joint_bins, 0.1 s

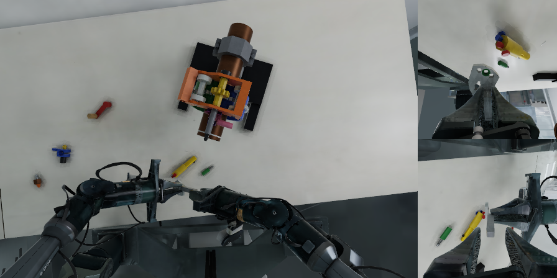R joints 48 90 -34 -81 -27 -34, 163 22 129, 10 76 -64, 8 64 76, 36. L joints -15 95 -27 -75 52 -33, 175 88 86, -8 -75 -66, 99 -13 3, 13. Camera 296 -17 696, 2 1 -100, -5 -100 -1

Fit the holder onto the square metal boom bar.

128 128 128 128 128 128 93 128 128 128 128 128 128 0
